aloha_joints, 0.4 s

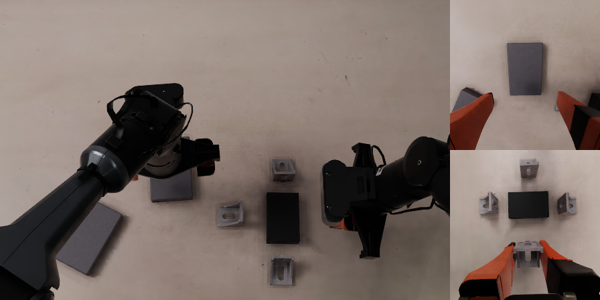R joints 10 99 -53 28 50 -99, 282 -169 78, 2 35 -94, 100 -3 1, 35. L joints -34 114 -85 2 62 -35, 350 92 89, 10 1 -99, 8 -100 0, 93. Camera 60 5 899, 37 0 -93, -1 -100 0
[-0.590, 1.994, -1.485, 0.032, 1.081, -0.618, 0.93, 0.172, 1.732, -0.930, 0.495, 0.868, -1.731, 0.35]

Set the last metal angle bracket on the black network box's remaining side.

[-0.587, 2.022, -1.449, 0.036, 1.012, -0.610, 0.94, 0.181, 1.764, -0.917, 0.516, 0.825, -1.753, 0.00]
